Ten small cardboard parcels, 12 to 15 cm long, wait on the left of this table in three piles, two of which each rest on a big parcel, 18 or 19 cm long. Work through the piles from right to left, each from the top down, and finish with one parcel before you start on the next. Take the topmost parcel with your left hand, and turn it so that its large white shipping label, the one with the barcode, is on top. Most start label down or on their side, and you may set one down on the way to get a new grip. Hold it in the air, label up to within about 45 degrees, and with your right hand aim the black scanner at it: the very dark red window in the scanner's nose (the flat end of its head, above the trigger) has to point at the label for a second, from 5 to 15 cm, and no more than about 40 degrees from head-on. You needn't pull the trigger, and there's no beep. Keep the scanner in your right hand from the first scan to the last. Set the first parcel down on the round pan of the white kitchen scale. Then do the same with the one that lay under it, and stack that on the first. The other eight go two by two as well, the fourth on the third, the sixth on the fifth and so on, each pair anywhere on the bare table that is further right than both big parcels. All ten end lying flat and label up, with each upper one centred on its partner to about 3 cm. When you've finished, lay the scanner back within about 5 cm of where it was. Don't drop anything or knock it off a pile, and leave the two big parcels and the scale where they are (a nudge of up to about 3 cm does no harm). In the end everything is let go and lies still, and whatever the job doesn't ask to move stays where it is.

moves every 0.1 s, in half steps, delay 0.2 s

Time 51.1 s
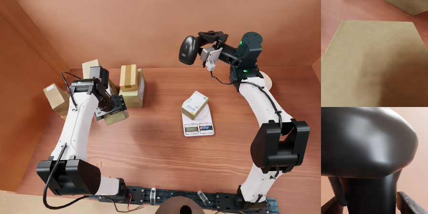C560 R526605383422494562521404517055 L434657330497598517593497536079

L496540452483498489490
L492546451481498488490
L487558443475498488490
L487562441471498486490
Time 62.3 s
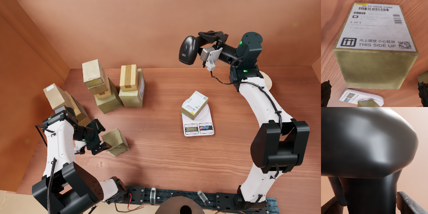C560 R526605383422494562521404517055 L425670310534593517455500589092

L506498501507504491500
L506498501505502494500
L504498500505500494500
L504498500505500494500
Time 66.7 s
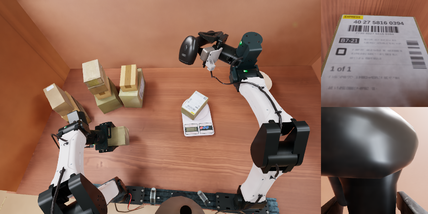C560 R526605383422494562521404517055 L435675314534588533501465594079

L541474515528540524490
L541476515528540526490
L544474516528540526490
L542476517528540526490
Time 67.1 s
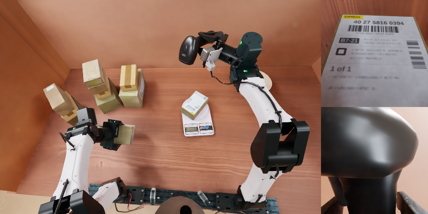C560 R526605383422494562521404517055 L442673316532587537523455586079

L542474517528540526490
L542476517528538526490
L542474519530538526490
L542474519530538526490
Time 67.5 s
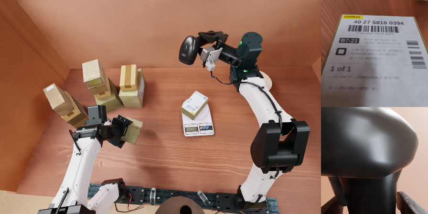C560 R526605383422494562521404517055 L451670320532585542546447572079

L542474519530540528490
L540474519530540528490
L538472521530540528490
R490502497500498500490 L538470523532540527490
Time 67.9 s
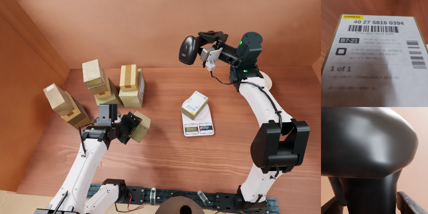C560 R526605383422494562521404517055 L460668323534581547567444549079

R481504494500496500490 L538468525532540525490
R475508490500494500490 L538468527532540525490
R465510487500492500490 L538468527532540525490
R454510482500490500490 L539462529534542527490
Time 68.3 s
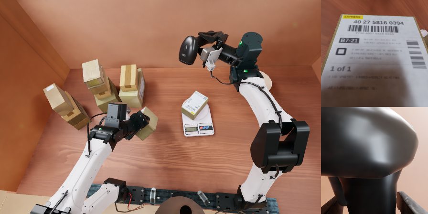C560 R525606383421494562521404518055 L467667325535579550579446529079

R452508480500488500490 L537458531536542525490
R452508478500488500490 L537454533538542525490
R450506476500488500490 L537450533538544525490
R448506476500488500490 L537450531538544525490
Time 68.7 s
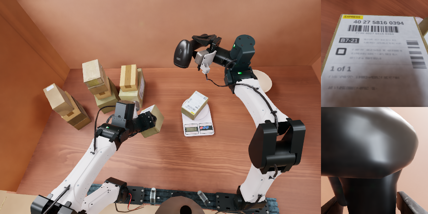C560 R518608380418494558520404519055 L473666327538576553588453504079

R448504474502488500490 L535450531538544523490
R450504474502488500490 L532450527538544523490
R450506476502488500490 L530450526538546523490
R454504476502488500490 L528450524538544521490
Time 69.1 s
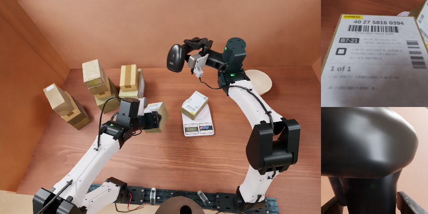C560 R509610377415495552519404521055 L478664331542573554591465476079

R458504479502490500490 L526450522536542519490
R464508483500492500490 L526452518531538515490
R471508484500492500490 L523448516527530510490
R475508488500494500490 L519444516523524506490
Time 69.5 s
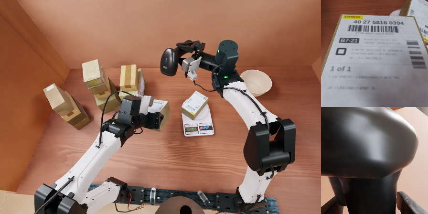C560 R503610374412495548518404521055 L480662333545571554588478457079

R477506490 L517442517520520504490
R477508490500494500490 L517444515518520502490
R477508490 L515448513516518503490
R479508492 L513450511516516503490
